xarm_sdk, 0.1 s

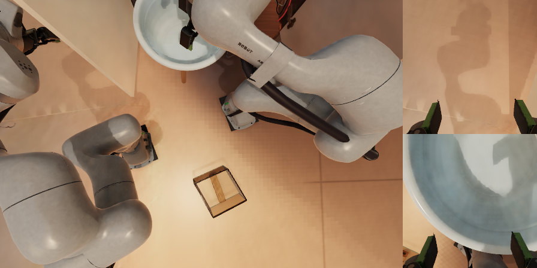R 195 -102 440, 4 3 -100, 60 -80 0, 88. L 347 362 392, 48 1 -88, 2 -100 0, 88. Camera -109 41 962, 1 -10 -100, -35 -93 9
right.set_servo_cartesian([195.1, -102.4, 440.1, 179.9, -3.0, 36.9])
right.set_gripper_position(850)
left.set_servo_cartesian([347.0, 361.7, 392.2, 179.8, -28.9, 1.0])
left.set_gripper_position(850)

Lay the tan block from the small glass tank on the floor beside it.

right.set_servo_cartesian([161.6, -79.7, 445.1, 180.7, -2.4, 43.3])
